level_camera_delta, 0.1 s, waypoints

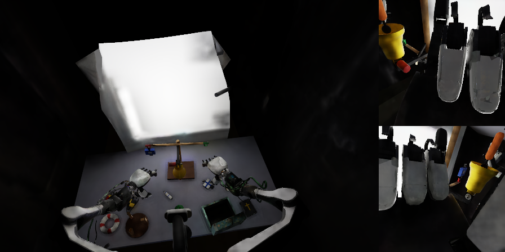R 83 1061 551, -74 67 -7, 37 31 -88, 85, tips 39 121 69, 40 10 78, 27 72 3, 40 72 -13, 54 69 -27. L -248 1091 504, 64 77 8, 20 -26 94, 93, tips 27 -123 69, 20 -4 74, 28 -67 7, 43 -64 -4, 59 -60 -15. Camera 1175, -2 76 65, 100 3 0

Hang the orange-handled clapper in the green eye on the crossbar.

R470510500489504516474t502493500i502508499
